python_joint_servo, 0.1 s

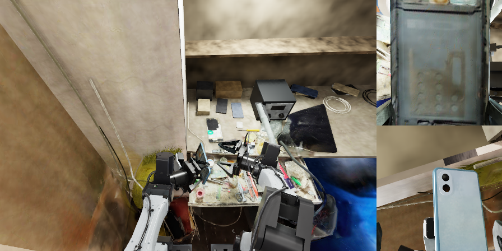R joints -21 85 39 -1 -78 58, 326 -90 146, 48 86 -15, -29 0 -96, 98. L joints -6 60 30 -11 49 -63, 258 -12 132, 42 -79 -44, 31 -33 89, 77. Camera -61 32 802, 64 1 -77, -1 -100 -2
right.servo_j([-0.368, 1.490, 0.687, -0.022, -1.362, 1.013])
right.gripper.move(0.098)
left.servo_j([-0.096, 1.053, 0.526, -0.192, 0.850, -1.106])
left.gripper.move(0.077)

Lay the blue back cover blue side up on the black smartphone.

right.servo_j([-0.320, 1.464, 0.611, 0.233, -1.334, 1.206])
left.servo_j([-0.036, 1.067, 0.494, -0.011, 1.023, -1.201])
left.gripper.move(0.066)
